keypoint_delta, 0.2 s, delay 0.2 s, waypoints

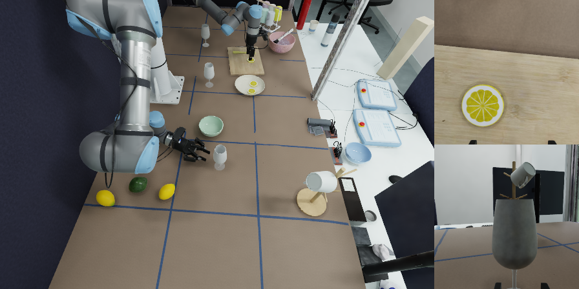R -46 943 591, 91 12 -40, -41 0 -91, 44. L 236 929 1414, 0 100 0, 13 0 -99, 75. Camera 1004, 1 82 57, 100 -1 0

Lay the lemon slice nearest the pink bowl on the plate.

R500500500502500505499500497 L495498544487499504512499496
